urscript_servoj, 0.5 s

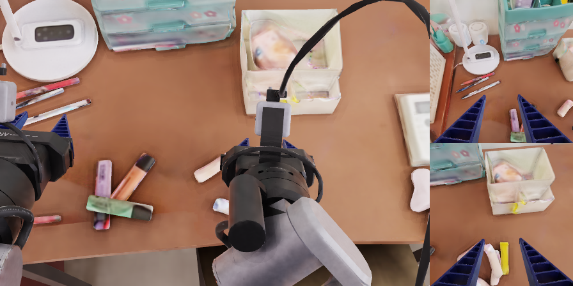R joints -14 -3 36 -118 28 87 -46, 406 -90 123, 72 -11 -68, -16 -99 -1, 53. L joints -8 16 3 -138 17 82 85, 438 207 223, 80 -15 -58, -19 -98 0, 50. Camera 141 16 873, 34 -4 -94, -11 -99 0
servoj([-0.2406, -0.0582, 0.6303, -2.0675, 0.4832, 1.5246, -0.8085]) # right
rq_move(124) # right
servoj([-0.1329, 0.2854, 0.0437, -2.4071, 0.2945, 1.4227, 1.4886]) # left
rq_move(132) # left

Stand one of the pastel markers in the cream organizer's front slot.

servoj([-0.3389, -0.0891, 0.7328, -1.9664, 0.4789, 1.5790, -0.6239]) # right
rq_move(125) # right
servoj([-0.1339, 0.2872, 0.0437, -2.4080, 0.2949, 1.4237, 1.4878]) # left
rq_move(167) # left
